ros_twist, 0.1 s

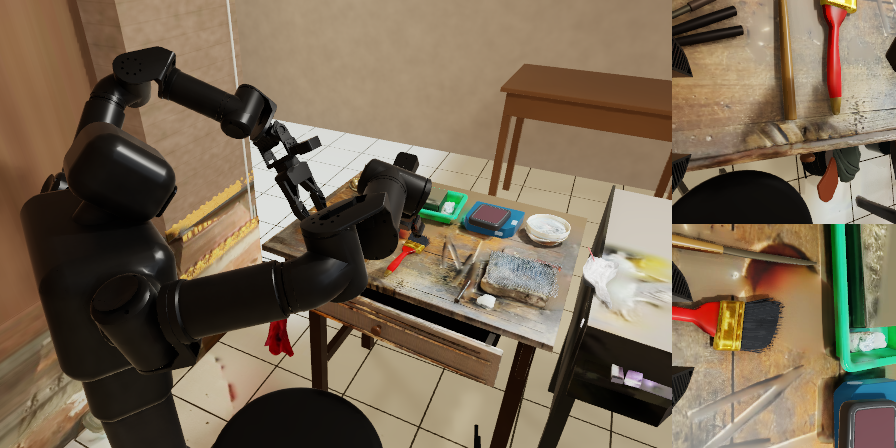R 664 -85 114, 60 29 -75, 43 -90 0, 42. L 513 108 111, 20 -53 -82, -94 -35 0, 50. Camera -58 -822 765, 48 70 -53, 82 -57 0

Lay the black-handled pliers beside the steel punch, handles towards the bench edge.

right_twist: {linear: {x: 0.000, y: 0.000, z: 0.000}, angular: {x: 0.00, y: 0.00, z: 0.00}}
right_gripper: {position: 0.042}
left_twist: {linear: {x: 0.186, y: 0.024, z: -0.028}, angular: {x: 0.28, y: 0.02, z: 0.53}}
left_gripper: {position: 0.051}
